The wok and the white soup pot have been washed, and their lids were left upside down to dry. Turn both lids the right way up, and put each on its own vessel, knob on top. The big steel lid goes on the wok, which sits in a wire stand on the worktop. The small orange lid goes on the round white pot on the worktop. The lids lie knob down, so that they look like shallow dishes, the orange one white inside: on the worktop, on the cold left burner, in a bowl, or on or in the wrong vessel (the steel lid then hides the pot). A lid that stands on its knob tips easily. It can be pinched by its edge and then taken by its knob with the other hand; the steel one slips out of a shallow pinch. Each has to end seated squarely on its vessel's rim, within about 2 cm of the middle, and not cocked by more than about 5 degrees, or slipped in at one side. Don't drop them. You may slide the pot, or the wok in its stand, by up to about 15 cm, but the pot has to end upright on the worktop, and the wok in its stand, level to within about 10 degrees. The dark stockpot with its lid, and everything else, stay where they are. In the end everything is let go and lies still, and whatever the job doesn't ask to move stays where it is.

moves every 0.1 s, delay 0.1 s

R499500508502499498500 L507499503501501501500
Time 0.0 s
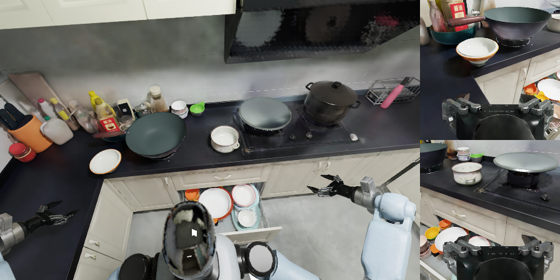C548 R619704364454558568583500556104e616696240 L334703338530558576593501462104e365695216

R498500516505498495500 L514499507503503502500
R495501533510496489492e504494508 L531498514506506503500e506495492
R493501547514495485492e506493513 L543497520508508504500e508493490
R487504553515494482461 L552500522507509506476
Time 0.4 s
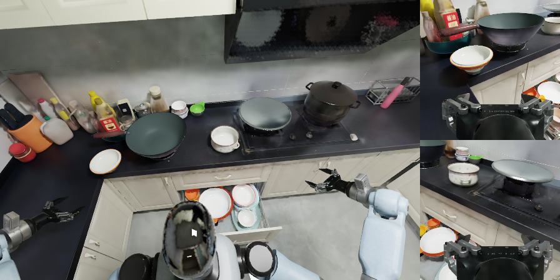C548 R619703375459554573580483557100e617696242 L342701343533553578590507458104e366695215

R485503555515494480465 L556498525508510506476
R480500555515494479468 L558494525510510506478
R478499555514494478485 L557494526510510506491e499502502
R475499553513495478493 L558493526510510506500e496499504
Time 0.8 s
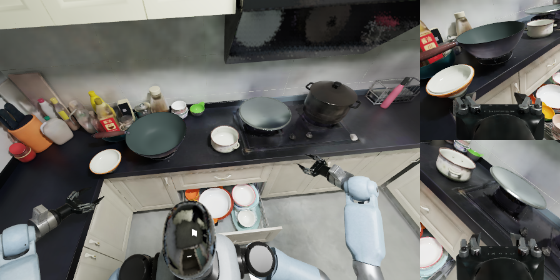C548 R614703398469548582565448555060e621695252 L364699353538546580583521449078e367697214

R473498552513495478500 L557495526509509506500
R470499550511496477500 L558492526509509505500
R469499550510497476500 L558490525510509505500
R465497549509497476500 L557489525510509505500
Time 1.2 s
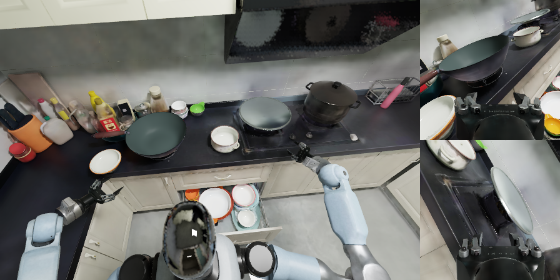C548 R605701420481540590539419544056e624693265 L386695365544538582574536443076e363698218

R464498547508498476500 L557489525510509505500
R467497541506498479500 L550490522509507505500
R470498534505498482500 L542492518507506504500
R482498523503500488500 L529494512505504503500
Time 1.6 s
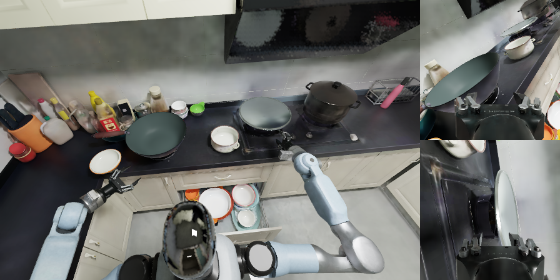C548 R592699439491534594509406534056e625691282 L406691375550530581566548442076e358698227

R487501514501500493500 L518497507503502502500
R495501506501500496500 L509499503
R498502502 L504500501
R500502500
